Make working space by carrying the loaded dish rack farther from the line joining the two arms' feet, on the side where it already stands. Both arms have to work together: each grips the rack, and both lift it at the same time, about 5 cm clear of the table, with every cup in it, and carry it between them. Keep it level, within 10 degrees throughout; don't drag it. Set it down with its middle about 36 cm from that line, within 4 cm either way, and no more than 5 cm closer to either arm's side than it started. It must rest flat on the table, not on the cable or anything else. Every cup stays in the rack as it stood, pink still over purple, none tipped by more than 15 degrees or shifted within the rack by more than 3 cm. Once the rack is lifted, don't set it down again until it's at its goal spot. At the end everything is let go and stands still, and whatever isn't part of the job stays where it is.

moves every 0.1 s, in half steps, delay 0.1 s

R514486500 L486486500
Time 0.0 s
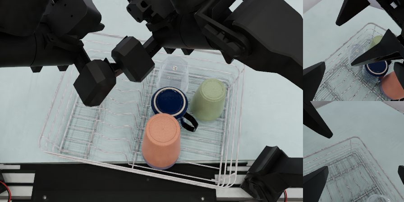C566 R490613332442566548563500577086 L482609320566563541551502414086

R527474501 L473474499
R537460499 L463460501
R540458499 L460458498
R525472499 L475474501
R508488500 L493490499
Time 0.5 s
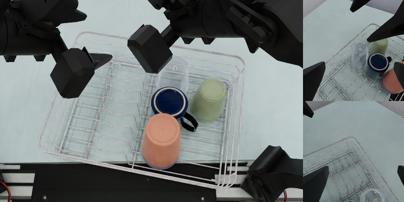C566 R497606332442566548563500577086 L475602320566563541551502414086

hold
hold
hold
hold
L497508503497496500500
L492532509489486506500
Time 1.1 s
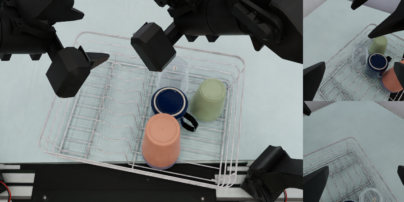C566 R497606332442566548563500577086 L474601320566563540551502414086

L483562512478474512500
L472588515469462515500
L461608515465452517500
L451618514465446522500
L442616509470442523500
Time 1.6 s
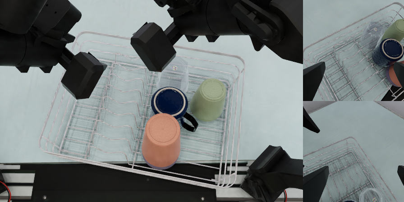C566 R497606332442566548563500578086 L466623323542581542578492438086

L435606505474442522500
L434596500479446522500
L442578497485454519500
L453556497491464516500
L470532497495478509500
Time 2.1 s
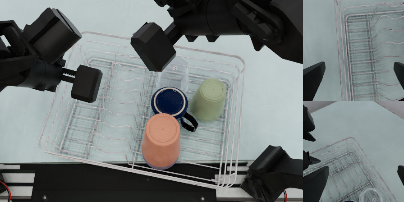C566 R497605332442566548563500578086 L451644323509592539597500477086

L487514499499492504500
L499504499
hold
hold
hold
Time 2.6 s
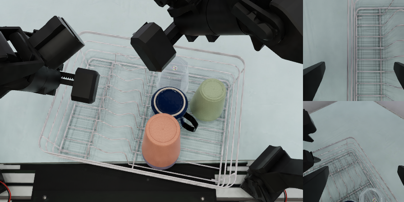C566 R497605332442566548563500578086 L450646322506592539598502480086

hold
R501504496497502500500
R508514491493506499500
R518528484486514498500
R528540477479522496500
R536552468473528496500
R547560462472532495500
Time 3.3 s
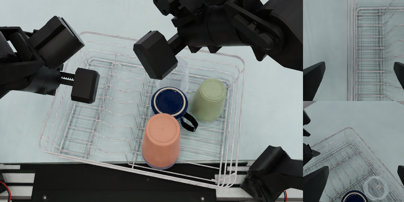C566 R501611328448572546571507570086 L450646322505592539598502480086

R554564457471538492500
R562568454470542491500
R568568454471546489500
R574568454476548488500
R575566455481548488500
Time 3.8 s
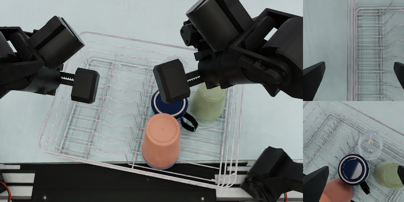C566 R518629316473587541593513533086 L450646322505592539598502480086

R577560457484546488500
R575554461488544486500
R571548465491542486500
R566540471495538487500
R557532477500532489500
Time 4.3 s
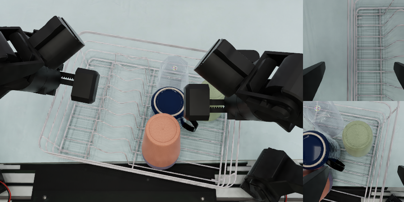C566 R535641307497592538600504499086 L450646322505592539598502480086

R548526482501526490500
R535518486501518493500
R521510492500512497500
R508504497
hold
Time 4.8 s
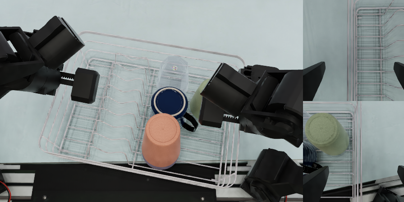C566 R544645303509592538598498481086 L450646322505592539598502480086

hold
hold
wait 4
R499508504497500500474 L495506506496500502474
R499512507493500502474 L490510510493498502474
R500512506493498502487 L492510509494500500487
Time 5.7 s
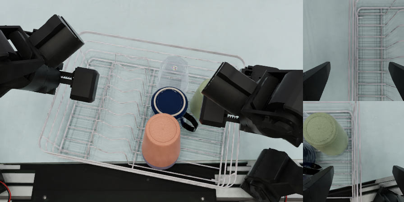C566 R544647304508593536598499480052 L449647323505593536598503481051

R500512503494498500490 L495510506494500500490
R500514503494500500479 L495514506493500502480
R500514503493500502493 L495514506493500502493
R500508503496500502508 L496508504494500500508
R499508501497500500486 L497508503497500500486
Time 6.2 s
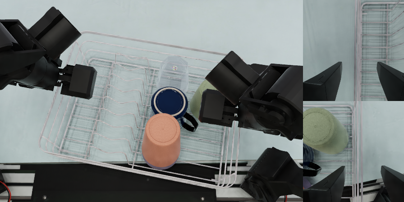C566 R544650305507595531598499481041 L447650325504595532598502481043

R499510501497500500489 L499508501497502500487
R500512503496500502500 L499510501496502502500
R500510503 L499510501494500500500
R500510500496500502500 L497510503
R500508500 L499508501
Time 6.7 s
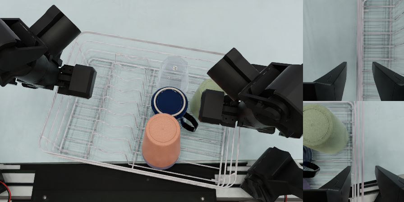C566 R544652305507596529598499481029 L447652325503596529598502481031

R500508500497500500495 L501506501499500501494
R500508500499500499495 L500506500499500501494
R500508503 L500508500
R500508503 L499508501
R500510500 L499508501
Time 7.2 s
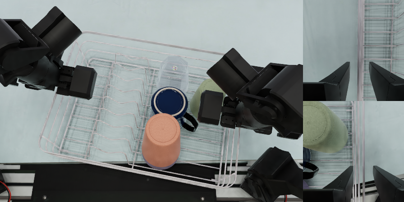C566 R544654305507596527598499480024 L446654325503596528598502481023

R500510500 L500508500
R500508500 L500508500
R500508500 L500506500
R500504500 L500506500
hold
